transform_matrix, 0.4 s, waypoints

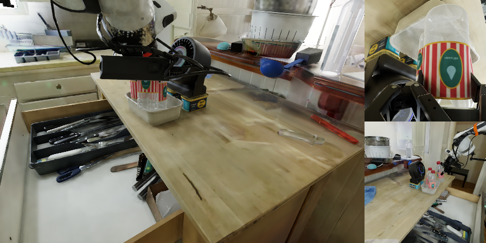R 536 -182 147, 50 45 -74, -67 74 -1, 58. Camera 192 -631 312, 65 59 -47, 69 -72 4
matrix: -0.545 -0.672 0.501 0.536 -0.503 0.741 0.445 -0.182 -0.670 -0.009 -0.742 0.147; gripper: 0.058

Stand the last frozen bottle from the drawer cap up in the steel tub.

matrix: -0.407 -0.678 0.611 0.557 -0.379 0.735 0.562 -0.171 -0.831 -0.003 -0.557 0.160; gripper: 0.019
